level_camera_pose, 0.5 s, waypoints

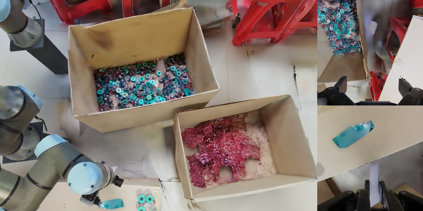R -187 840 -59, -2 100 -5, -91 0 41, 19. L -280 479 695, 48 87 4, -9 0 100, 88. Camera 1304, 0 97 25, 100 0 0
R453710235498600495409500541019 L430620424548587504491500600088

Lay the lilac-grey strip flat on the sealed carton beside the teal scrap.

R437717216498600495409500541000
